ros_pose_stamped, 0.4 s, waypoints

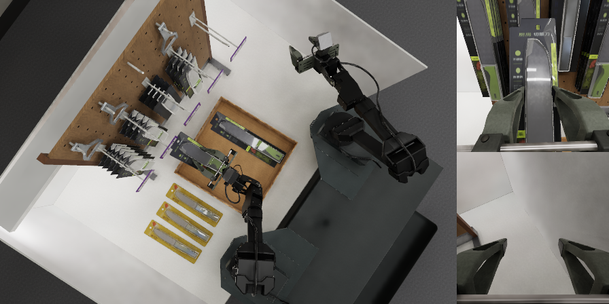R 288 -433 272, 75 -35 -56, -48 -87 -9, 68. L 352 69 280, 100 3 -2, 3 -100 2, 38. Camera 251 54 1436, 3 -4 -100, -82 -57 0
right_pose: {position: {x: 0.2877, y: -0.4334, z: 0.2723}, orientation: {x: 0.850, y: -0.239, z: 0.462, w: 0.077}}
right_gripper: {position: 0.0684}
left_pose: {position: {x: 0.3521, y: 0.0690, z: 0.2802}, orientation: {x: -0.714, y: -0.018, z: -0.700, w: 0.006}}
left_gripper: {position: 0.0384}

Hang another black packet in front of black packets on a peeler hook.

right_pose: {position: {x: 0.2877, y: -0.4333, z: 0.2722}, orientation: {x: 0.850, y: -0.239, z: 0.463, w: 0.076}}
right_gripper: {position: 0.0686}
left_pose: {position: {x: 0.3769, y: 0.0981, z: 0.3213}, orientation: {x: -0.587, y: 0.003, z: -0.810, w: 0.000}}
left_gripper: {position: 0.0000}
